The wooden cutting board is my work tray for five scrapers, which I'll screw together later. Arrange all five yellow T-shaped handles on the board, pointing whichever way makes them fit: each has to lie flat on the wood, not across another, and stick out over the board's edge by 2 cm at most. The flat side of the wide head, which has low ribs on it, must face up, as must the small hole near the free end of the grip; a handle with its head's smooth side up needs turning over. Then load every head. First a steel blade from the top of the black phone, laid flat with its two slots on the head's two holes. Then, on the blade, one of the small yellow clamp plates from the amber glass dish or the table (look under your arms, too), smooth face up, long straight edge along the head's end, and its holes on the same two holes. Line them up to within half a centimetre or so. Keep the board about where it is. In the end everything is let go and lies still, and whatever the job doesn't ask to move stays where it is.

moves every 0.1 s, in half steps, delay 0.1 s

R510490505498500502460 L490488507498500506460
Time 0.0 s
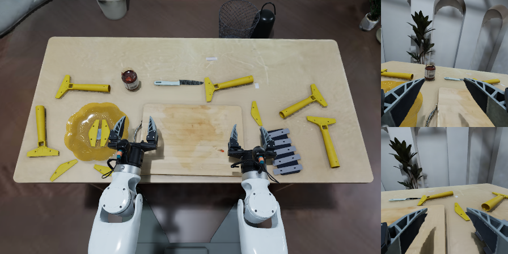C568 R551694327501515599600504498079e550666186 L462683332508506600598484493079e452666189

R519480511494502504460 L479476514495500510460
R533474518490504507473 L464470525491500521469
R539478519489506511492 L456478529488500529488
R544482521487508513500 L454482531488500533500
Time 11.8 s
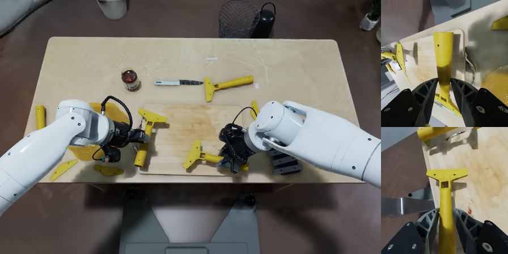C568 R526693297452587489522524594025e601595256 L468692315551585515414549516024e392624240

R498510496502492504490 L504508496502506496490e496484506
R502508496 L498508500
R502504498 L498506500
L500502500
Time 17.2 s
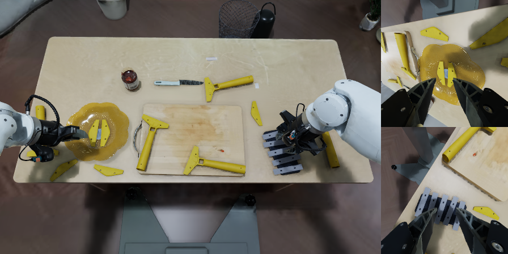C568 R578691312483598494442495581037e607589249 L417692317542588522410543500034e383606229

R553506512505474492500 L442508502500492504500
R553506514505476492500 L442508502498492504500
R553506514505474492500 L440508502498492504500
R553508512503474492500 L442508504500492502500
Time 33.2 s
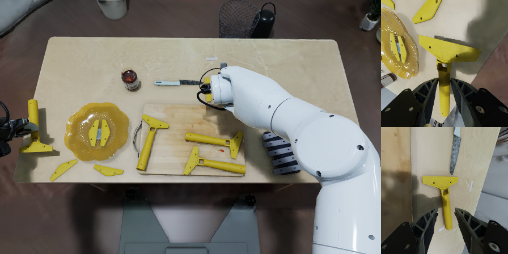C568 R535697368507584554485447584033e562599276 L376697324527591533410536476023e385608235

R503514508516494493500
R502512502510496495500
R502514500506498498500
R504510504506498498500
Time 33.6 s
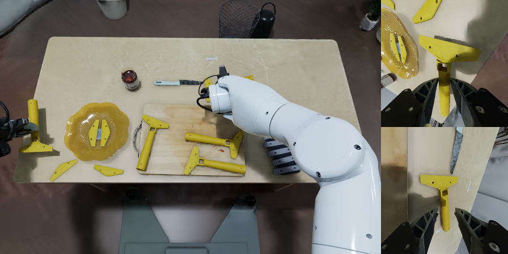C568 R535698369508579561481442579033e562601276 L376697324527591533410536476023e385608235

R504510500
R502504500
hold
Re506508498
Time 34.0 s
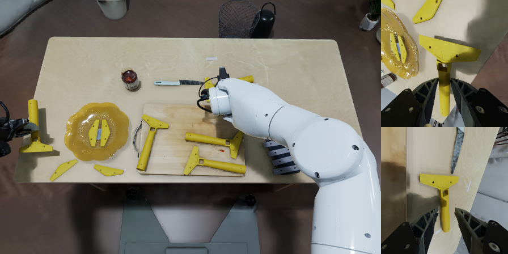C568 R535700369508578562480440577033e562602276 L376697324527591533410536476023e385608235

Re506508498
hold
hold
hold
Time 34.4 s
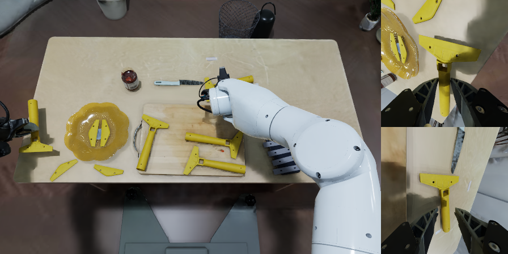C568 R535700369508578563480440577033e563603276 L376697324527591533410536476023e385608235

hold
R503514512
R506528526
R504532524
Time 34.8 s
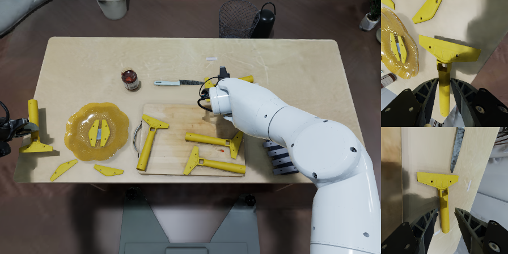C568 R536700370508577563479440577033e562604276 L376697324527591533410536476023e385608235

R505530520
R503522514
R503518512
R503514510
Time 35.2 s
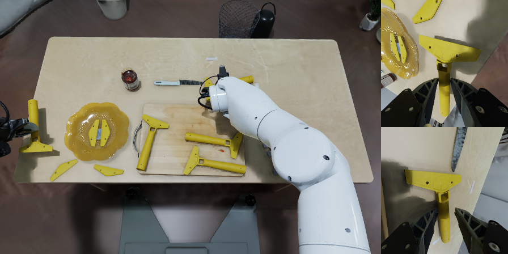C568 R536706375508577563480440577033e556611276 L376697324527591533410536476023e385608235

R502512506
R502508502500500500492
R500504500500498500492
R500502500500498500484
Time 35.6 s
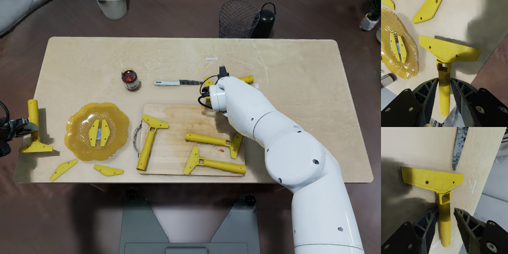C568 R536708376508577563480440577028e554614275 L376697324527591533410536476023e385608235

R500500500500500498484
R500500500500500498486
R500500500500500500492
R502502498500500500492
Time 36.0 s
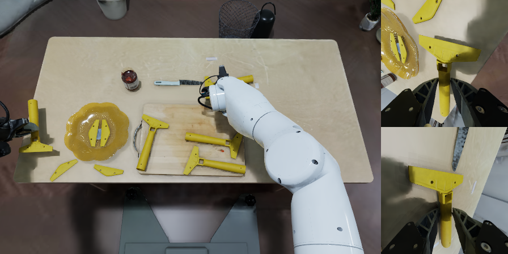C568 R536708376508577563479440577023e554614275 L376697324527591533410536476023e385608235

R500490498500500500492
R498476500
R500444504
R500422504
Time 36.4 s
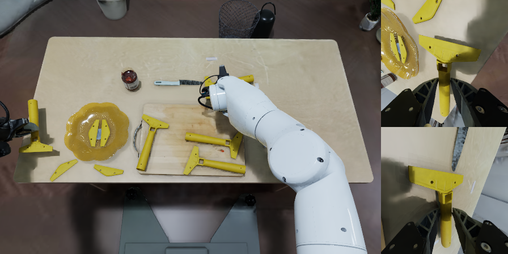C568 R536705376508578562479440577023e556611276 L376697324527591533410536476023e385608235

R498442504
R496478502
hold
hold
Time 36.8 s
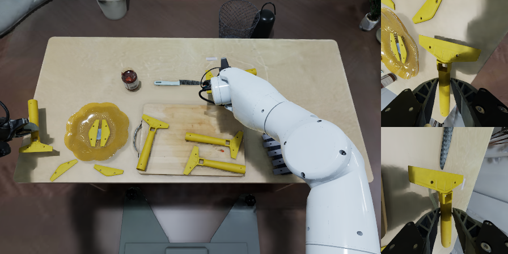C568 R536697376508577563479440577023e559604277 L376697324527591533410536476023e385608235

hold
R489486487500498500490
R480474475498494500490
R468470466498486502490
R465474460498484502490
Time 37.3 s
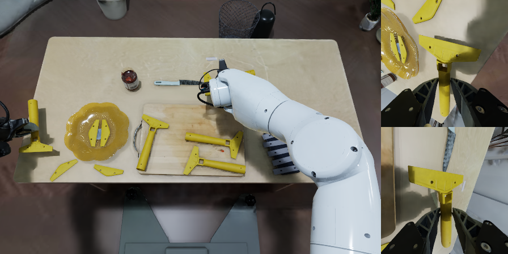C568 R534695372506578562477441577023e562600276 L376697324527591533410536476023e385608235

R465482454498482502490
R465482456498482502490
R465486454498482500490
R465488454498480500490
